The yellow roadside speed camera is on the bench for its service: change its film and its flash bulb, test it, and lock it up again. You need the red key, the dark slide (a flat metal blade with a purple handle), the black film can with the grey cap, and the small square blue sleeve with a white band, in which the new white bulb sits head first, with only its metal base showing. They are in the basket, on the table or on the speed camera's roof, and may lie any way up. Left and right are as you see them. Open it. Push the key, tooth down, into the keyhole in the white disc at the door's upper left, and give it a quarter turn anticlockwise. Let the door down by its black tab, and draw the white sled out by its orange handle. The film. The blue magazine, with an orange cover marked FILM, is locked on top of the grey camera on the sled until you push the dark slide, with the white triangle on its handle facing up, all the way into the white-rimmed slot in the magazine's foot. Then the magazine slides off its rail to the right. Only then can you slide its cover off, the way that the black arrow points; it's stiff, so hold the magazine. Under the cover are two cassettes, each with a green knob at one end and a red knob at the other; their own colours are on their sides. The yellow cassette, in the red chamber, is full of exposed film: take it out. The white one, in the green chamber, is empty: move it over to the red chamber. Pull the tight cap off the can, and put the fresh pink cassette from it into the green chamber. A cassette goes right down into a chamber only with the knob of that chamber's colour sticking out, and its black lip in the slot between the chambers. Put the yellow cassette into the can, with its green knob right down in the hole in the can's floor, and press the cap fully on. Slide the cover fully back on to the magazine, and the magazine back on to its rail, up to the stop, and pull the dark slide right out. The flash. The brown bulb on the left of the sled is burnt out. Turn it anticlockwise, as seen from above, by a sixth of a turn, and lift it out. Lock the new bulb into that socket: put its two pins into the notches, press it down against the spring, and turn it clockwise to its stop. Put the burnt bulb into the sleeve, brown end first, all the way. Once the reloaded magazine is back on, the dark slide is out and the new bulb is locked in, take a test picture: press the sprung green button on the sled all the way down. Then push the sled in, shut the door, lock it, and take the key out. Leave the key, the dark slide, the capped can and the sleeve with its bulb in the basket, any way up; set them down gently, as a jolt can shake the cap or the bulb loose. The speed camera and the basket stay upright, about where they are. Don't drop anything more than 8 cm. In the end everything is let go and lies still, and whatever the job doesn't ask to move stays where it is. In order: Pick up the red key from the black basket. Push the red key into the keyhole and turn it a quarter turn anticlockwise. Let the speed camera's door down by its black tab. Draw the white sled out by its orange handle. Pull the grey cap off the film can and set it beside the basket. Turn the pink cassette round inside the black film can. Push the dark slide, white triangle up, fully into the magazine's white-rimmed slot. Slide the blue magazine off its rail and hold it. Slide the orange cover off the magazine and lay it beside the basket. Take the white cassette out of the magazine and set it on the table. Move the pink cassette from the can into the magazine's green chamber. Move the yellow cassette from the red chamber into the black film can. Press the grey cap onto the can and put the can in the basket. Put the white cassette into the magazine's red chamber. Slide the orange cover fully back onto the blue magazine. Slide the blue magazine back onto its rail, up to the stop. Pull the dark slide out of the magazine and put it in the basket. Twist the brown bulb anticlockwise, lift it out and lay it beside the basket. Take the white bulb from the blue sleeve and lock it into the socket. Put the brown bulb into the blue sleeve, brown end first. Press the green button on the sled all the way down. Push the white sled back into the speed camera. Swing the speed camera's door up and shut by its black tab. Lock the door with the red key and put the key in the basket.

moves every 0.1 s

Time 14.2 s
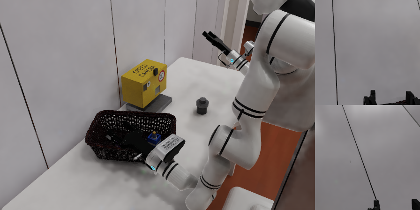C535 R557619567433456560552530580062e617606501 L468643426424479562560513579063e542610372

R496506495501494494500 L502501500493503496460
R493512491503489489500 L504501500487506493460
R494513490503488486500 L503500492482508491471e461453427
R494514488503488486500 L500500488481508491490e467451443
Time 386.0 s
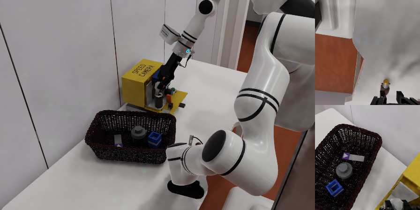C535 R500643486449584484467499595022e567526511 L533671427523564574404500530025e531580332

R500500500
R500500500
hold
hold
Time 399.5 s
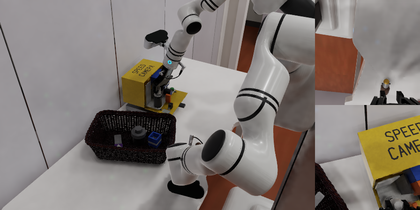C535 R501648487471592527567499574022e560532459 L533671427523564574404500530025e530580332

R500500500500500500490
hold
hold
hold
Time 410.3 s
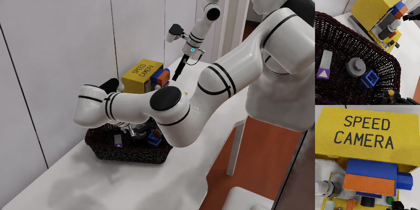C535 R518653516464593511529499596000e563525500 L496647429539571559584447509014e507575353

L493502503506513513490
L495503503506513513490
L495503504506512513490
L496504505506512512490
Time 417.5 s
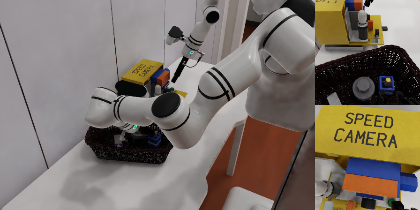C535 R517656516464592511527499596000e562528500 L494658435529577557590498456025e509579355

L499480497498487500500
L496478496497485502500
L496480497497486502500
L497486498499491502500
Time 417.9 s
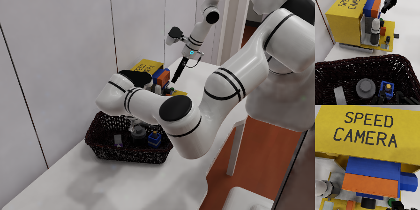C535 R517656516464593511527499596000e562528500 L494650435518579559597497475025e512574346

L497490498499492501500
L498490499499491501500
L499490500499492501500
L499492499499494501500
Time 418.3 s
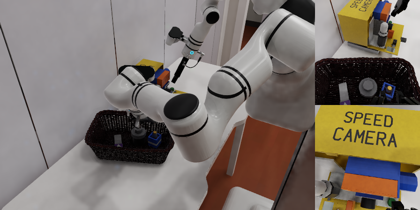C535 R517656516464593511527499596000e562528500 L493646435511579560599497486025e513571342

L499495500499497501500
L499495500499495501500
L500494501499492501500
L499493500499492502500
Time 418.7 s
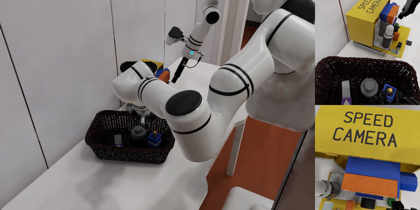C535 R517656516464593511527499596000e562528500 L493643436504580559600497497025e514568339

L499495499499493502500
L499497500500497502500
hold
hold
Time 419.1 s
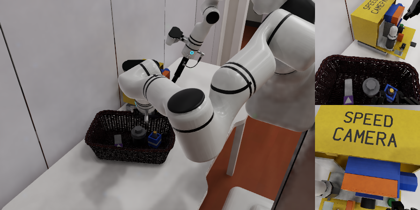C535 R517656516464593511527499596000e562528500 L493642436500581559600499501025e514566338

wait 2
R500502500
R499505501
R499506501
R499507500
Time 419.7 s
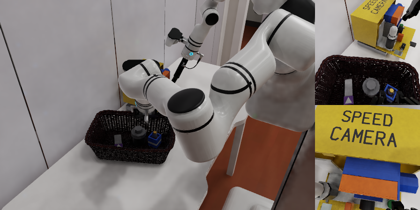C535 R517658516464592511528499596000e562530500 L493642436500581559600499501025e514566338

R499507499499499499500
R500507499
R500506501
R500507500
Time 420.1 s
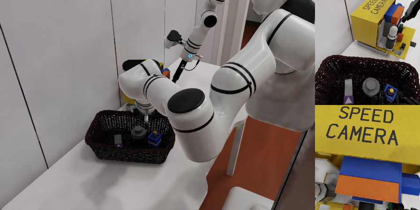C535 R516660517464593511527500596000e561532502 L493642436500581559600499501025e514566338

R500507498
R500507498
R499506499
R500505499
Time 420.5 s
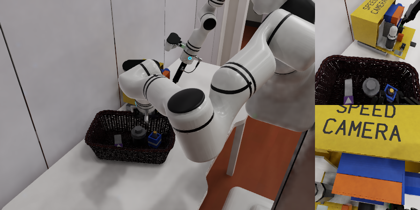C535 R516663517464593511527499596000e561535502 L493642436500581559600499501025e514566338

R500503499
R500503499
R500502499
R500502499
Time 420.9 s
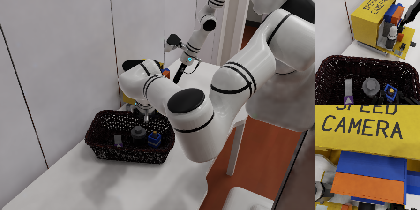C535 R516664517464593510527500596000e561536502 L493642436500581559600499501025e514566338

R500502499
R500502499
R500502499
R500502499
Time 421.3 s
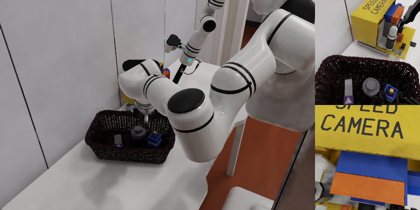C535 R516665517464593511527500596000e561536502 L493642436500581559600499501025e514566338

R501502499
R501502499
R501502499
R501502499
R501503499
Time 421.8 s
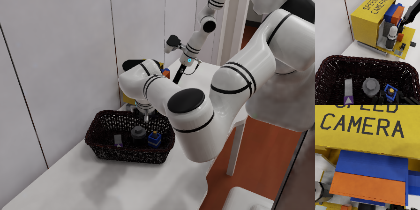C535 R516665517464593511527500596000e561537502 L493642436500581559600499501025e514566338

R500500500
hold
hold
hold
hold
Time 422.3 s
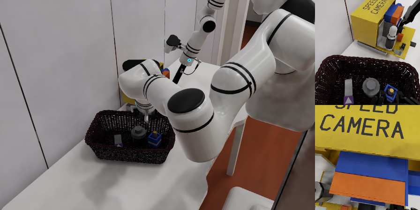C535 R515665517464593510527500596000e561536503 L493642436500581559600499501025e514566338

R502488499 L500500500499496500500
R503476499 L499500500499492500500
R505472497496498505500 L499500499499496500500
R507473495492496510500 L499501499
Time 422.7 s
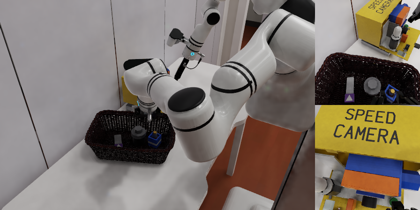C535 R518657515461592505524504597000e564530506 L493642436497581558600499507025e514566338

R515483493491497513500
R514489490491498516500
R518497480497501515500
R518501476504504514500
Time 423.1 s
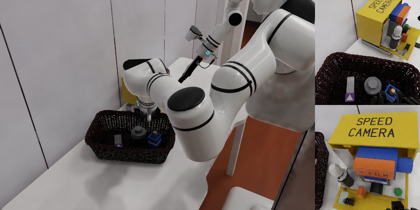C535 R524653509442581499520515597000e568533514 L493642436497581558600499507025e514566338

R513503476504503509500
R509506476507506505500
R507508473510509503500
R508508471507505501500
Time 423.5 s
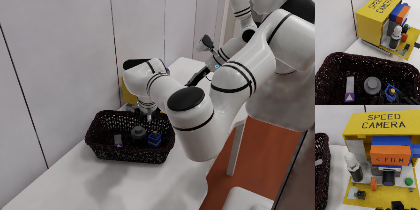C535 R528656499437576513529508596000e559544500 L493642436497581558600499507025e514566338

R501507481505506497500
R494506484503508494500
R491505482502506494500
R494503489502504496500
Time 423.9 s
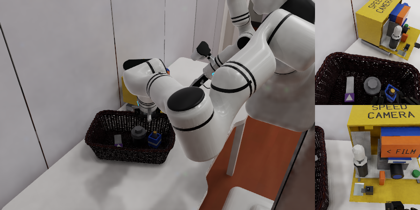C535 R527659493444580522538501592000e556543488 L493642436497581558600499507025e514566338

R492502493500503497500
R491502497500502497500
R490501499500502497500
R492501499499502497500
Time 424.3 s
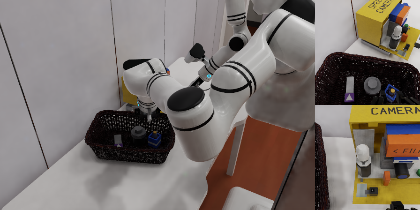C535 R524660491449583523541499591000e556540484 L493642436497581558600499507025e514566338

R492500498499502498500
R492500498499502498500
R492501498499502498500
R494500499
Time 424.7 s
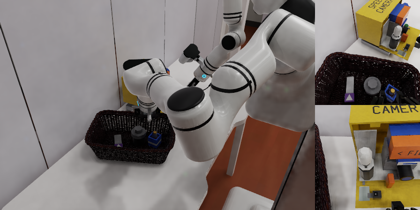C535 R522661491453585523544500590000e556538483 L493642436497581558600499507025e514566338

R496499500
hold
hold
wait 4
R492503505501499500500
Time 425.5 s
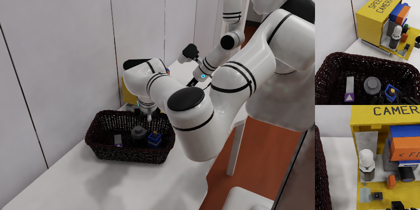C535 R520661491453585524543499590000e556538482 L493642436497581558600499507025e514566338

R484506509
R486506508
R492504505
R487502507
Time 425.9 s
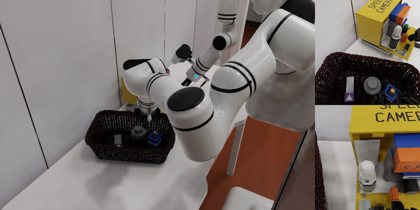C535 R515663494453585523543499590000e556539482 L493642436497581558600499507025e514566338

R480501510
R472498515
R467496517
R469496516
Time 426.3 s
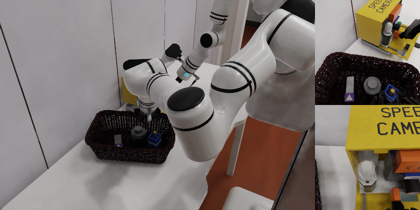C535 R506664498454586523543499590000e556540482 L493642436497581558600499507025e514566338

R473496514
R477496512
R485496508
R487496507
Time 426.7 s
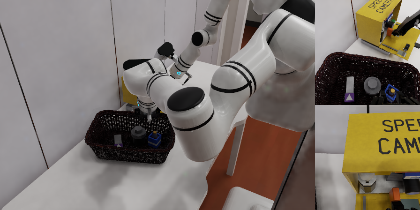C535 R501664501454586523543499590000e556542480 L493642436497581558600499507025e514566338

R486495508
R485495508
R486495507
R487495507
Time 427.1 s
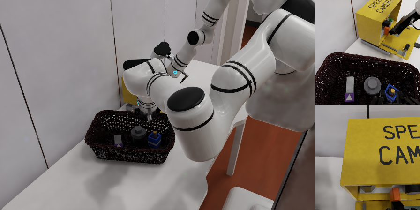C535 R498664502454586523543499590000e555543478 L493642436497581558600499507025e514566338

R488495507
R488495507
R488495506
R490494505
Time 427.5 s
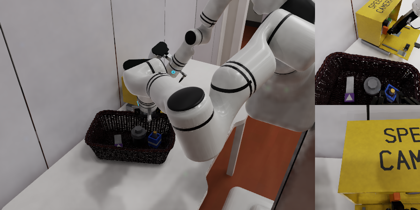C535 R496665503455586522543499590000e555545476 L493642436497581558600499507025e514566338

R490493505
R490493505502500502500
R490493505502500502500
R490492504502500503500e500498504
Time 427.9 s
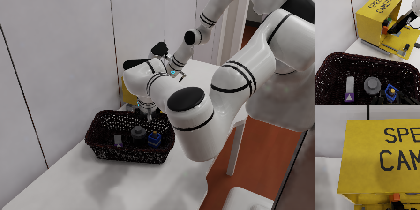C535 R496665503455587523542498591000e555545475 L493642436497581558600499507025e514566338

R490492504501500503500e500497506
R490492504500502504500
R490492504501500503500
R490492504
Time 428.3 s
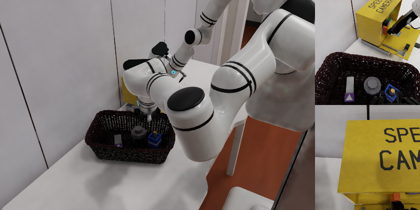C535 R496665503455586523543498590000e555545476 L493642436497581558600499507025e514566338

R490493504
R490493504501500503500
R490492504501500503500
R490492504502500503500e500499496
